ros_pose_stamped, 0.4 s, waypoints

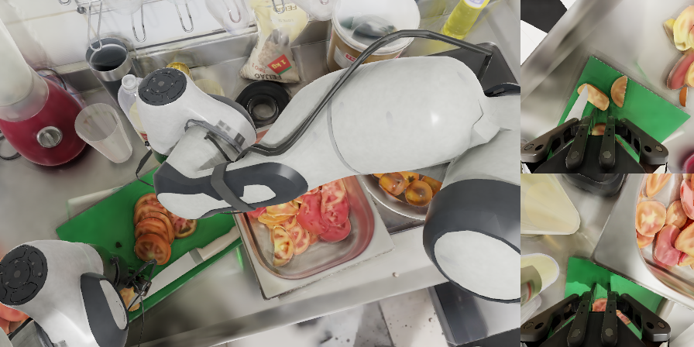R 520 135 31, -6 6 -100, -83 -56 1, 25. L 364 279 31, 11 -9 -99, 62 78 0, 24. Camera 202 58 870, 34 -9 -94, -25 -97 0
right_pose: {position: {x: 0.5196, y: 0.1345, z: 0.0306}, orientation: {x: -0.881, y: 0.471, z: 0.041, w: 0.013}}
right_gripper: {position: 0.0245}
left_pose: {position: {x: 0.3638, y: 0.2794, z: 0.0307}, orientation: {x: 0.329, y: 0.942, z: -0.023, w: 0.066}}
left_gripper: {position: 0.0243}

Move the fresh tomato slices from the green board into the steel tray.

right_pose: {position: {x: 0.5152, y: 0.1391, z: 0.0253}, orientation: {x: -0.881, y: 0.470, z: 0.038, w: 0.019}}
right_gripper: {position: 0.0244}
left_pose: {position: {x: 0.3640, y: 0.2725, z: 0.0298}, orientation: {x: 0.329, y: 0.942, z: -0.023, w: 0.066}}
left_gripper: {position: 0.0240}
